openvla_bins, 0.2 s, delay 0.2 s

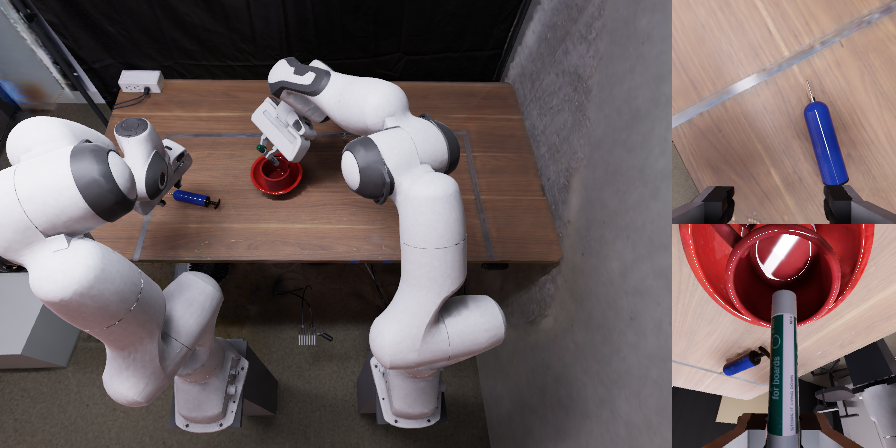R -200 -207 1162, -62 72 31, 63 69 -36, 17. L -463 -85 1137, -7 45 89, 48 -77 42, 53. Camera 1112, 2 -47 -88

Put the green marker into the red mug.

130 137 150 128 128 128 8 128 128 128 128 128 128 176
